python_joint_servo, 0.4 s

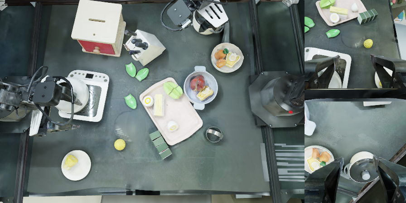R joints -36 2 10 1 73 -68, 221 -157 161, 3 7 -100, 83 55 6, 49. L joints -14 -40 60 5 27 -22, -62 200 152, -15 -67 -73, -98 1 19, 59. Camera -141 -11 708, 20 -1 -98, -2 -100 1
right.servo_j([-0.627, 0.041, 0.175, 0.022, 1.266, -1.194])
right.gripper.move(0.049)
left.servo_j([-0.248, -0.695, 1.042, 0.084, 0.470, -0.380])
left.gripper.move(0.059)

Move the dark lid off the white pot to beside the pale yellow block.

right.servo_j([-0.809, 0.079, 0.121, 0.031, 1.302, -1.659])
